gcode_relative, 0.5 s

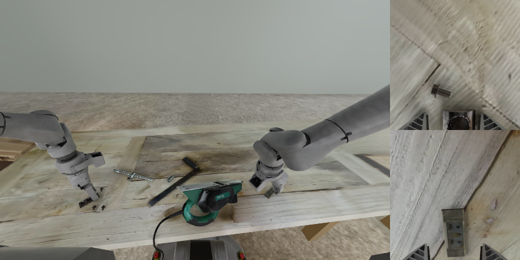R 263 -317 67, 23 -38 -90, 86 51 0, 47. L 253 499 15, 0 0 -100, -71 -70 0, 46. Base. Camera -118 27 611, 84 0 -54, 1 -100 1

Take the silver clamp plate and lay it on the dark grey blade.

T1 G91 G1 X0.0 Y0.0 Z0.0 A0.0 B0.0 C0.0 S48.4
T2 G91 G1 X-0.4 Y1.3 Z-0.1 A-0.1 B-0.2 C0.2 S18.3
